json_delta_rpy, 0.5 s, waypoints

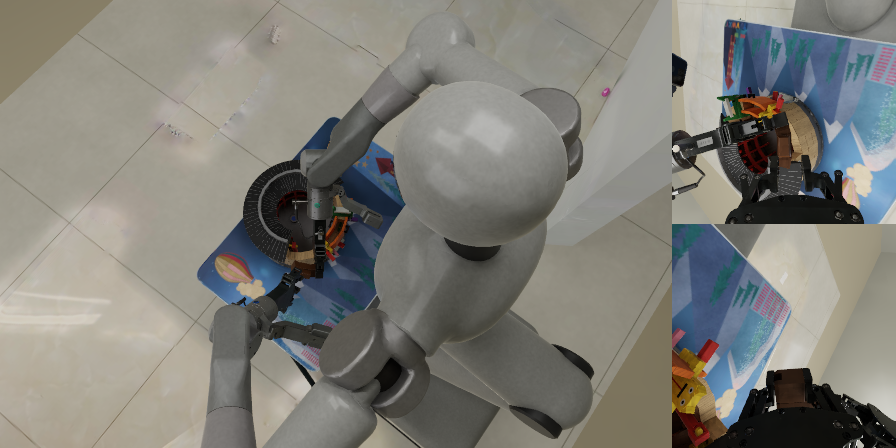R 229 87 171, -43 60 -68, -51 45 73, 30. L 236 155 224, 3 -64 -77, -25 74 -63, 24. Camera 14 285 1431, 19 -23 -95, -78 -63 0

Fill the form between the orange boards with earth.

{"right": {"position": {"x": -2.7, "y": 5.2, "z": -1.4}, "rotation": {"roll": -0.2, "pitch": -0.1, "yaw": 1.0}, "grip": 0.00}, "left": {"position": {"x": 0.1, "y": -3.5, "z": -4.5}, "grip": 0.36}}
